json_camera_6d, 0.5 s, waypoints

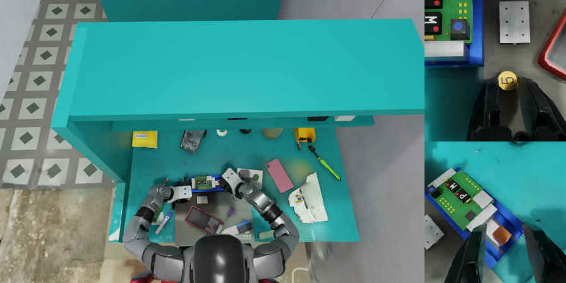R 43 154 1144, -57 -20 80, 66 -69 30, 32. L -106 235 1167, 55 31 78, 3 92 -39, 17. Camera 1188, 1 -39 -92
{"right": {"position": [0.043, 0.154, 1.144], "rotation": [-0.490, -0.700, -0.520, 0.664, -0.686, 0.298], "gripper": 0.032}, "left": {"position": [-0.106, 0.235, 1.167], "rotation": [0.835, -0.234, -0.498, 0.028, 0.922, -0.385], "gripper": 0.017}}

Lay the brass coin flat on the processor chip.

{"right": {"position": [0.044, 0.155, 1.144], "rotation": [-0.492, -0.700, -0.518, 0.659, -0.688, 0.304], "gripper": 0.032}, "left": {"position": [-0.076, 0.179, 1.123], "rotation": [0.829, -0.236, -0.507, 0.028, 0.923, -0.383], "gripper": 0.001}}
